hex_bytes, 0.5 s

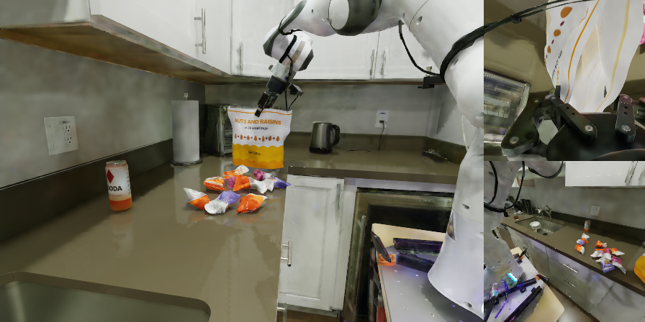R 77 54 1142, -45 88 17, -37 -1 -93, 72. Camera 307, 0 22 98, 100 -2 0

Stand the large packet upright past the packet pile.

88B8078FC7F48037FBA4F
